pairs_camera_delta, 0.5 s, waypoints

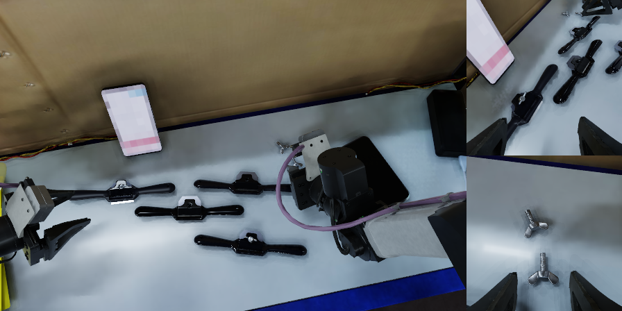R 133 23 777, -28 -37 88, 93 -34 15, 38. L -264 89 650, 74 -29 61, 57 74 -35, 53. Camera 739, 0 -42 -91

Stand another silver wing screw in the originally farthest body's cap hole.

R: position x=-2 y=+1 z=+11 rotation rx=+0.2 ry=-0.1 rz=+0.0 grip=-1 | L: position x=+1 y=+0 z=+0 rotation rx=+0.0 ry=-0.2 rz=+0.3 grip=-1
